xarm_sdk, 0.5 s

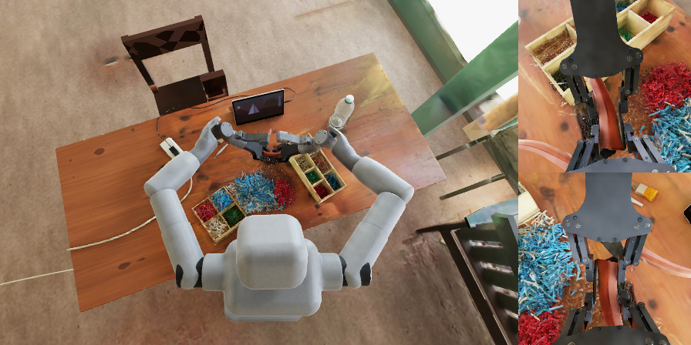R 485 -46 106, 4 73 -68, 100 -6 -1, 33. L 488 -10 107, -12 -73 -67, -99 15 0, 30. Camera 17 36 1271, 31 -1 -95, -1 -100 0
right.set_servo_cartesian([484.9, -45.6, 106.0, -179.5, -47.3, 86.2])
right.set_gripper_position(384)
left.set_servo_cartesian([487.9, -10.1, 107.1, 179.8, -47.8, -98.6])
left.set_gripper_position(353)

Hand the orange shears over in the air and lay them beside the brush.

right.set_servo_cartesian([486.3, -43.9, 109.4, -179.8, -47.6, 86.6])
right.set_gripper_position(577)
left.set_servo_cartesian([487.9, -9.0, 106.8, 179.7, -47.7, -98.6])
left.set_gripper_position(0)
